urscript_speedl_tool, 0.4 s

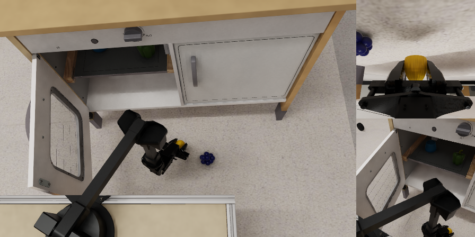R -89 957 307, 37 65 67, -88 0 48, 33. Camera 1020, -9 92 39, 100 10 0

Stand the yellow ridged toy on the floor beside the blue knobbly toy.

speedl(in_tool([0.052, -0.012, 0.049, 0.02, 0.01, 0.01]), a=5)
rq_move(133)
